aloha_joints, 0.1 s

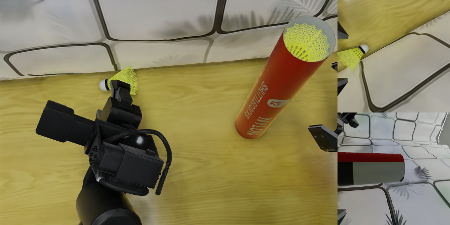R joints 20 -26 -3 -100 -50 -26 65, 345 -225 277, 47 77 43, 85 -52 0, 106. L joints 4 14 -36 -119 62 -12 73, 417 107 134, 72 15 -68, 64 -51 57, 58. Camera 152 27 844, 31 -4 -95, -11 -99 0
[0.061, 0.237, -0.629, -2.070, 1.084, -0.203, 1.283, 0.54, 0.353, -0.457, -0.058, -1.749, -0.877, -0.460, 1.142, 1.00]

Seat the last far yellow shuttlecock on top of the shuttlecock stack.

[0.000, 0.220, -0.608, -2.031, 1.197, -0.258, 1.340, 0.55, 0.353, -0.457, -0.058, -1.749, -0.877, -0.460, 1.142, 0.99]
